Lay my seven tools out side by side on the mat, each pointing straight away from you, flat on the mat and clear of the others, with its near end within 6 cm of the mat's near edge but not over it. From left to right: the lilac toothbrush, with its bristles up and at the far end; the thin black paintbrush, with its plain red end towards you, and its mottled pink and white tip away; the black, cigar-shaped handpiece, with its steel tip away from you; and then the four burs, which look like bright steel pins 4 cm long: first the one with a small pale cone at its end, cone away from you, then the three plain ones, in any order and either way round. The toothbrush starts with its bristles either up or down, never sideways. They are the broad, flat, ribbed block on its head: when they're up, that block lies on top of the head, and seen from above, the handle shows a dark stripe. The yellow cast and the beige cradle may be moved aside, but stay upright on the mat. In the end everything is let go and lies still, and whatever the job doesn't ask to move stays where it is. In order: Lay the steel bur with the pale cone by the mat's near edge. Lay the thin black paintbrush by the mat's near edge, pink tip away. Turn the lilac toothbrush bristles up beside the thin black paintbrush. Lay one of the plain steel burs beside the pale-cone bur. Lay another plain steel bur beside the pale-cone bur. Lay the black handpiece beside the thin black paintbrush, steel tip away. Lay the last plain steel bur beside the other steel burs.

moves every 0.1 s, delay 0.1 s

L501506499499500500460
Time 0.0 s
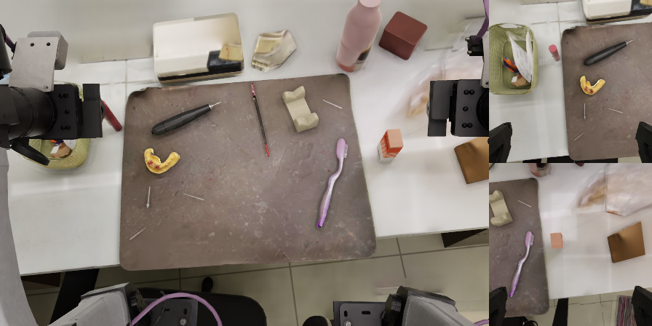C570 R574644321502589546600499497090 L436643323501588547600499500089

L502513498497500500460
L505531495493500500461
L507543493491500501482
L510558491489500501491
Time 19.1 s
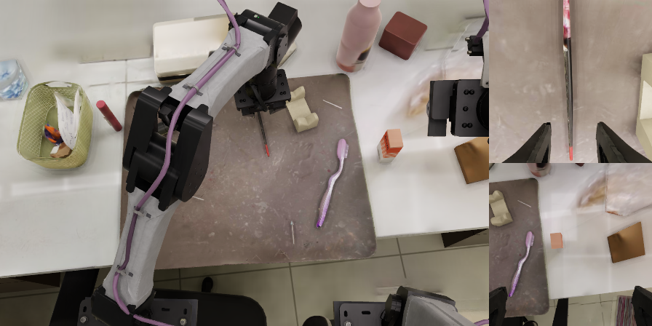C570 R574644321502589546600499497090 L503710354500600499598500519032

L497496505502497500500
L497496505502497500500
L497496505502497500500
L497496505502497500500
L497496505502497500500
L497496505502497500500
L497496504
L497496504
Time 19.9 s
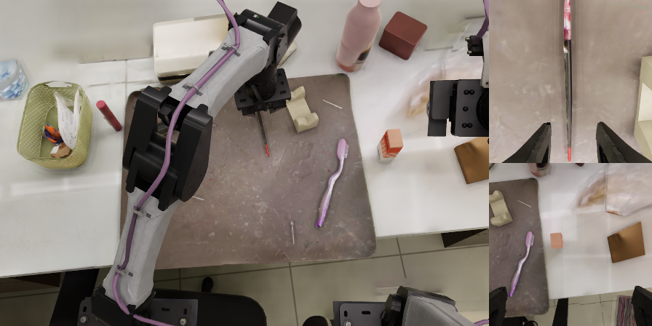C570 R574644321502589546600499497090 L503710354500600499598500521032

L498496503
L498496503
L498496503
L498496503
L498496502
L498496502
L498496502
L498496502
L498496502
L498496502
L497499502
L497502502501501501500
L496503502
L496505502
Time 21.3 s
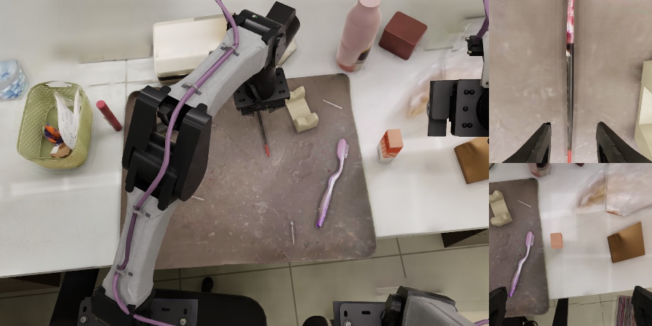C570 R574644321502589546600499497090 L503710355501600499598499522032

L495507501
L495507501501502502500
L496507502
L497507503502502501500
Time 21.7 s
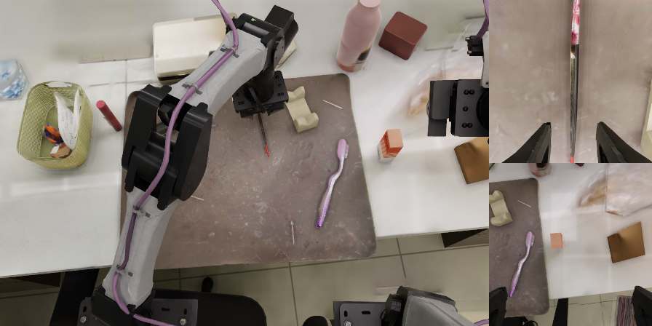C570 R574644321502589546600499497090 L502712354500600499598500522032

L497508502501502501500
L497509502
L497508503
L497510502
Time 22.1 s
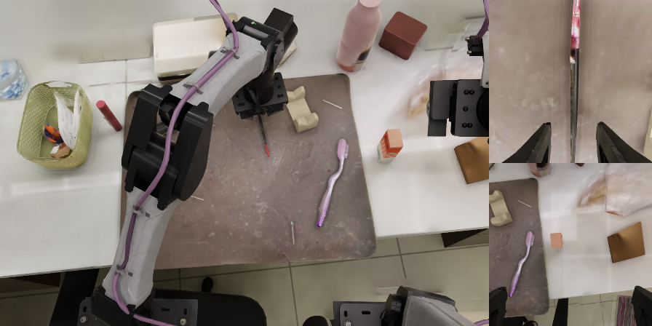C570 R574644321502589546600499497090 L502714355501600500598499522032

L497512501
L497513500
L497514500
L497515500
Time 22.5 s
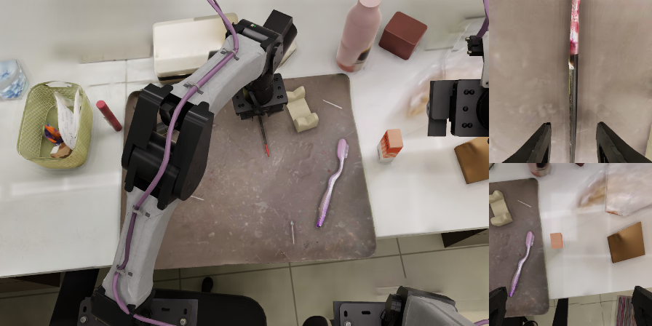C570 R574644321502589546600499497090 L502716355501600501598499522032

L497515501
L497514500
L497514500
L497515500
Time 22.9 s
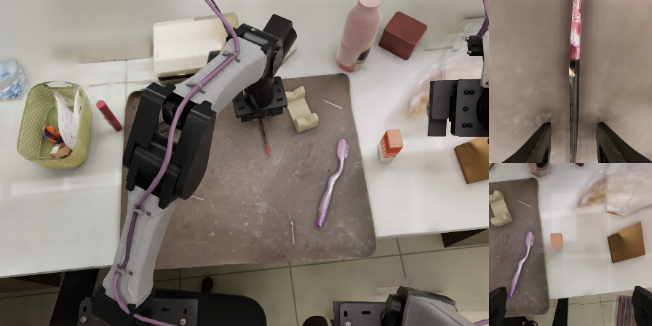C570 R574644321502589546600499497090 L502718355501600501598499522032

L500500500500500500500
hold
L500500500
L500499500
L500498500
L500497500
L500497500
L500497500500500500467
L500497500500500500467
L501497500500500500487
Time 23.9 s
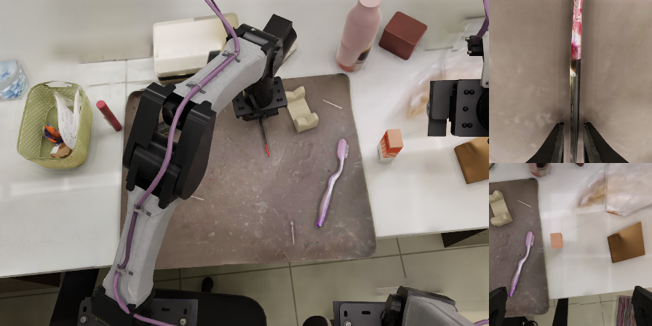C570 R574644321502589546600499497090 L502718355501600501598499522009

L501497500
L501497500
L501497500
L501490500
L501483500
L501467500500501500496
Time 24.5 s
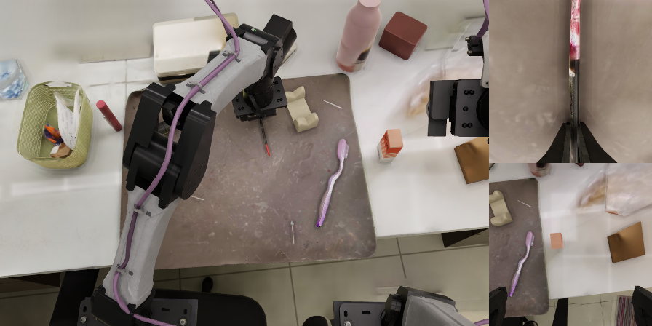C570 R574644321502589546600499497090 L502718355500600500598499522004

L501453499500502500496
L501453498
L499458495500503501496
L498470493499503501496
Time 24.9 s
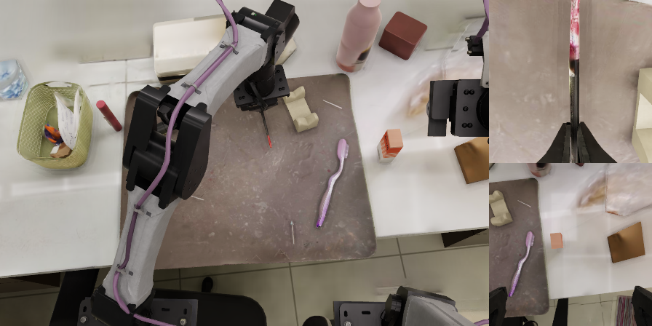C570 R574644321502589546600499497090 L502709356501600500598499522004

L498477494
L499481497
L500483499502503500496
L501483500503503499496
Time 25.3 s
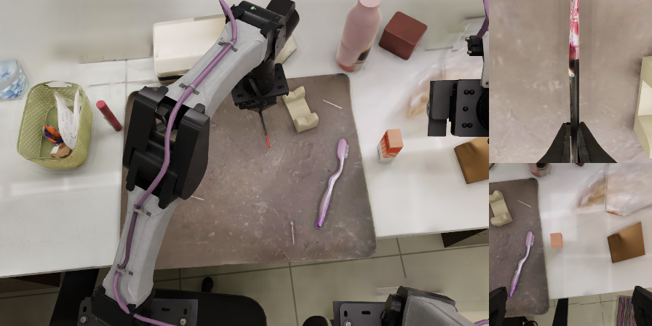C570 R574644321502589546600499497090 L502707354499600497598502522004

L501483501503502499496
L501483502503502499496
L501483502503502499496
L501483502503502499496
L502484502503502499496
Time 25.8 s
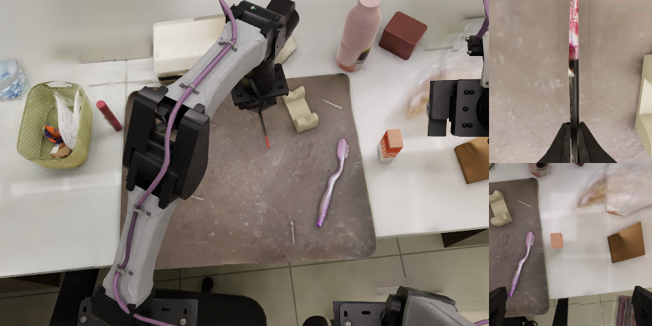C570 R574644321502589546600499497090 L501706354499600497598502522004

L502484501503502499496
L501485502503502499496
L500487501503502499496
L501487501503502499496
